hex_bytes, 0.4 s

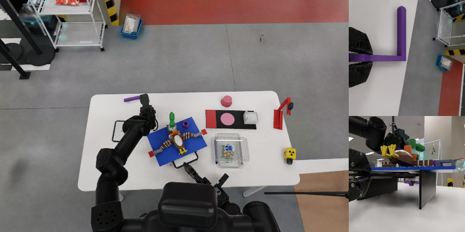R 61 1218 332, -67 0 75, 0 100 1, 5. L -167 1258 702, -18 69 70, 97 0 25, 12. Camera 1280, 0 89 45, 100 -1 0

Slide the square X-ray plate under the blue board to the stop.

82780687B800800800FAB800800800800800800FFF
